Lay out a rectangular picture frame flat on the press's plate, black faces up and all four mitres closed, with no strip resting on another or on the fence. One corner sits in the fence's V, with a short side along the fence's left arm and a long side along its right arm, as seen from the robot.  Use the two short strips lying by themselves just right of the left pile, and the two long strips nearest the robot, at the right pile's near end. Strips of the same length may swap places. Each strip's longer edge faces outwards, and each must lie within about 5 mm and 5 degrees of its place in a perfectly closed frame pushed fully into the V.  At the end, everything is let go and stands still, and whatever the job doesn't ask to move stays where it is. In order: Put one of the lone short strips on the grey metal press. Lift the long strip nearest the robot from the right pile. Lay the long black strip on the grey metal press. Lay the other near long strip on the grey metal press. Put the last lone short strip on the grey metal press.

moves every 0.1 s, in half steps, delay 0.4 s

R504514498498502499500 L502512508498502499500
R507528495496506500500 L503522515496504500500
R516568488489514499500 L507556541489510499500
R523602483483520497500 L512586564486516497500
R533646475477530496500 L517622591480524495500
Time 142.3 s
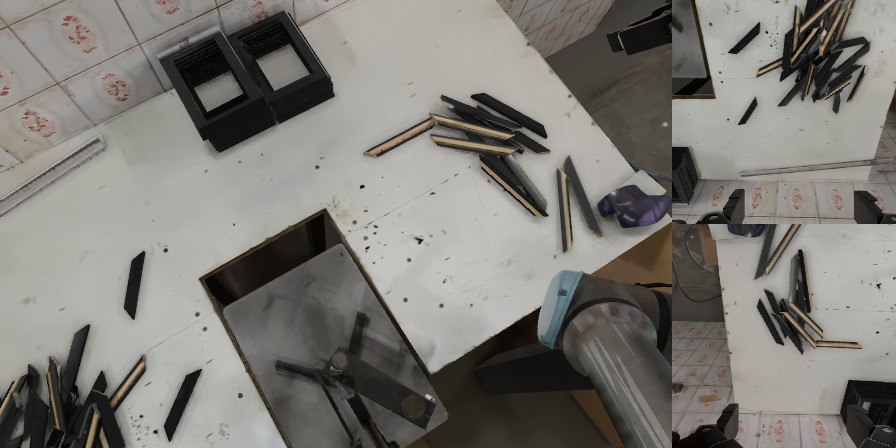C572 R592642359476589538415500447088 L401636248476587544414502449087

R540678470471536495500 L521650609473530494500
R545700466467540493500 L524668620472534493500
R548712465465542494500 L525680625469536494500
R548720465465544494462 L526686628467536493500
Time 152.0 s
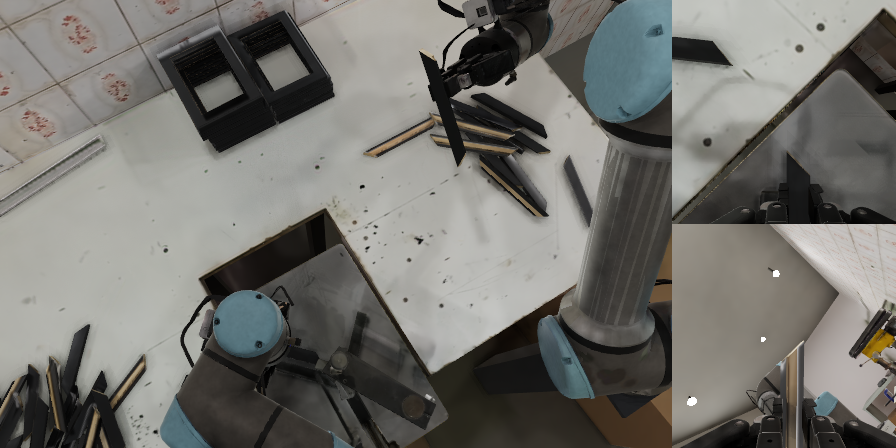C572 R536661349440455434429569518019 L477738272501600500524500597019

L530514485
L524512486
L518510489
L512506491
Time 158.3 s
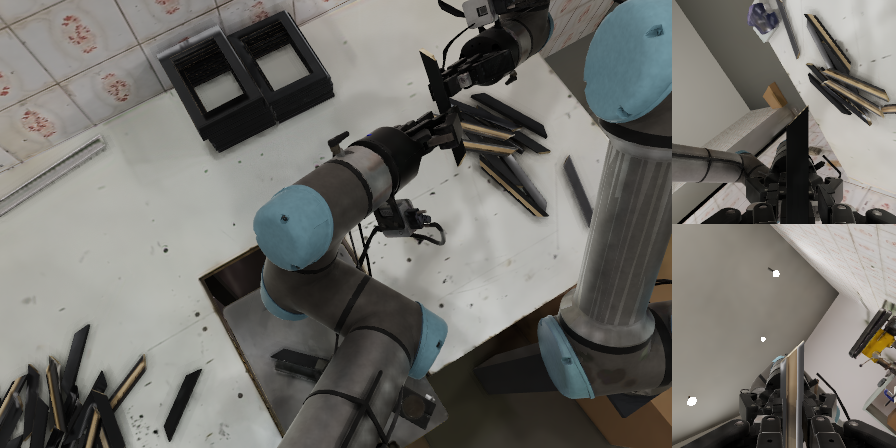C572 R536661349440455434429569518019 L539666343560545566429569518036

L502502501500500500464
L502500501500500500464
hold
L500500500500500500472
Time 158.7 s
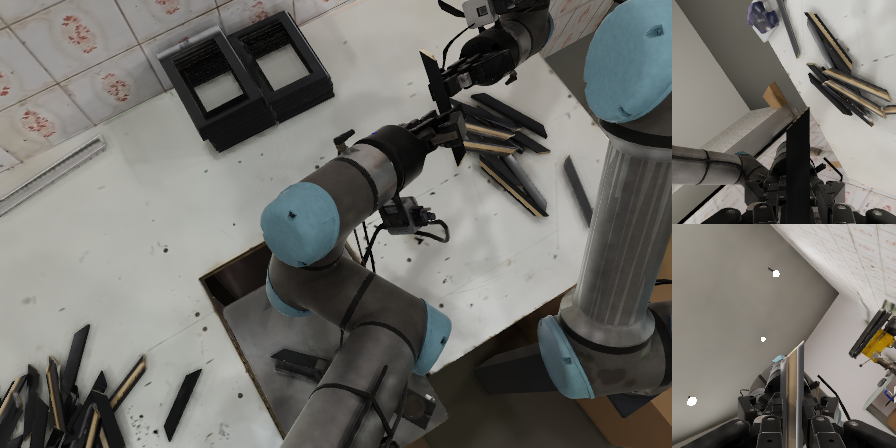C572 R536661349440455434429569518019 L540667344560545566429569518036

L500500500500500500481
L500500500500500500481
R500500500500500500531 L500500500500500500481
R499502502500500500531
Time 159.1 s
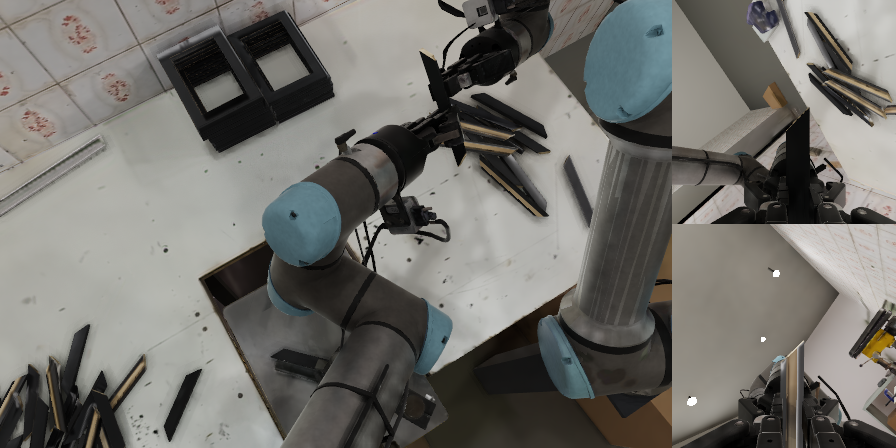C572 R536661349440455434429569518019 L540667344560545566429569518019

R501502503500500500531
R502504504500500500531
R516510516500500500521 L492496493
R529516526500500500506 L485492487
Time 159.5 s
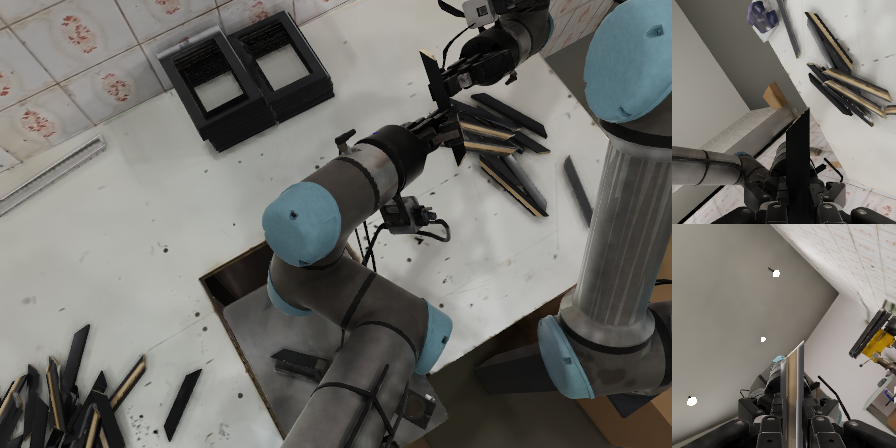C572 R536661349440455434429569518019 L540667344560545566429569518019

R562530540502502492500 L456492468495502504490
R590544549504506484500 L428492452492504509490
R624560545508514461500 L389510432483508522490
R648572539510522441500 L361526416477512533490
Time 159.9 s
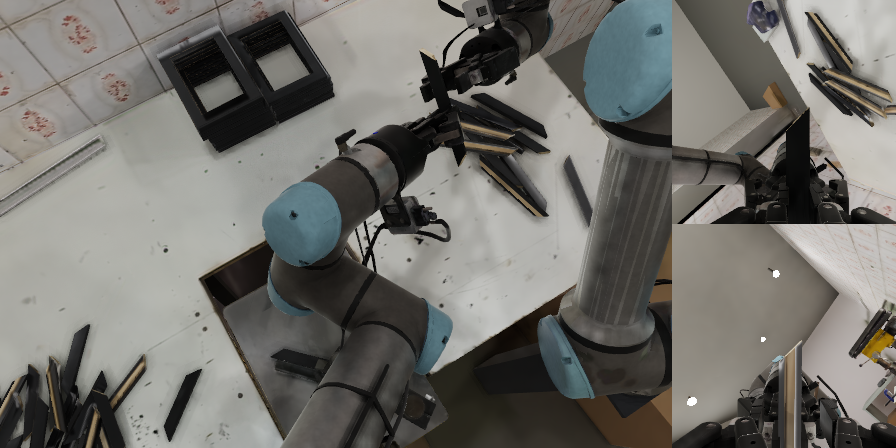C572 R537662350440455434429569518050 L540667344560545566429569518019

R664584520514532416500 L343552399467516546490
R669596507517538397500 L332572388460520553490
R670606489521544383500 L332594379456522558490
R667614478520548376500 L335610373454524561490
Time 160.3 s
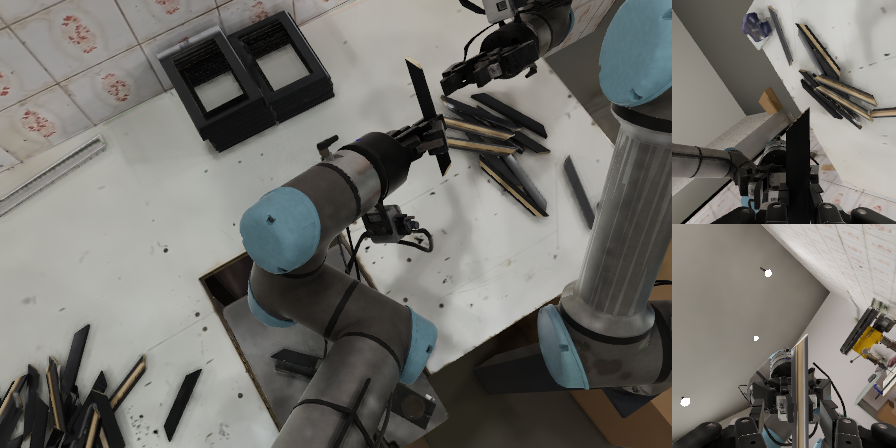C572 R548668355434462435437575521050 L531667338559552562426565516019

R664622467522550372500 L346626371453524563490
R663626460523552371500 L353638370452526565490
R660632453524554369500 L362650371452526565490
R659634448524554369500 L370658373450526564490
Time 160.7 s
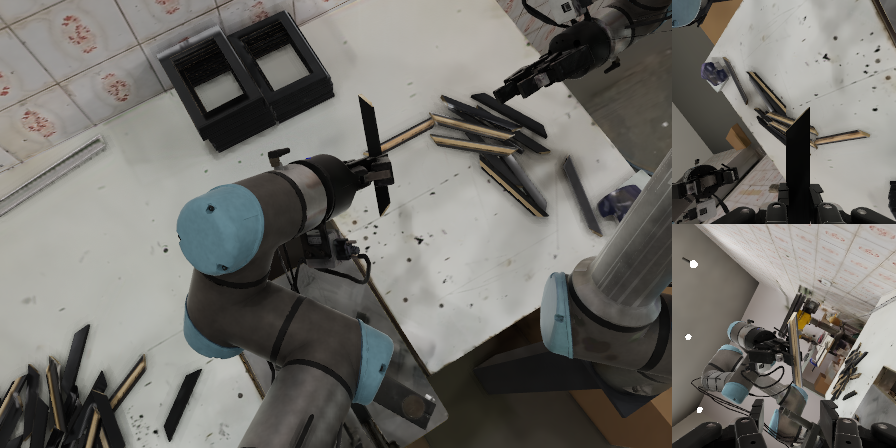C572 R568679355417500445477591535050 L511676325549573547414549514019

R655638443524554369500 L382666375453524563490
R653640442524554369500 L391674380454524561490
R647646441523552371500 L409682388460520553490
R639650441524552373500 L423688396465518545490
